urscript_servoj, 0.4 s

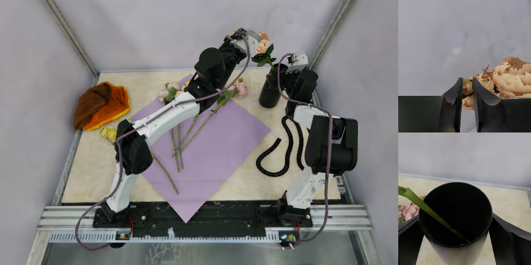R joints -8 104 62 37 -17 -2, 543 -334 187, 98 15 -10, 15 -99 0, 79. L joints -48 126 122 25 -16 35, 484 -137 428, 80 -49 35, -31 -83 -45, 13. Camera -112 -20 851, 49 3 -87, 0 -100 -3
servoj([-0.1379, 1.8213, 1.0778, 0.6455, -0.3030, -0.0296]) # right
rq_move(30) # right
servoj([-0.8370, 2.1962, 2.1249, 0.4448, -0.2752, 0.6171]) # left
rq_move(217) # left

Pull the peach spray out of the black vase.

servoj([-0.1392, 1.8210, 1.0807, 0.6387, -0.3115, -0.0221]) # right
rq_move(66) # right
servoj([-0.7596, 1.9945, 2.0080, 0.5158, -0.2658, 0.4969]) # left
rq_move(255) # left
